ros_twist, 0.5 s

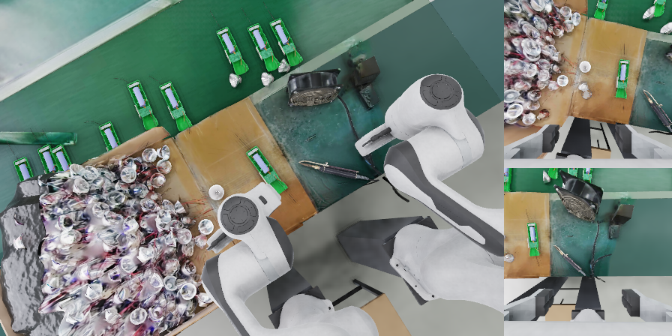R 325 -205 296, -3 0 -100, -1 -100 0, 78. L 329 198 243, -1 0 -100, 18 -98 0, 65. Camera 295 186 1248, 13 -7 -99, -51 -86 -1

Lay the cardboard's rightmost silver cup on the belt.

right_twist: {linear: {x: 0.000, y: 0.000, z: 0.000}, angular: {x: 0.00, y: 0.00, z: 0.00}}
right_gripper: {position: 0.078}
left_twist: {linear: {x: 0.005, y: 0.005, z: -0.110}, angular: {x: 0.01, y: -0.01, z: 0.42}}
left_gripper: {position: 0.066}
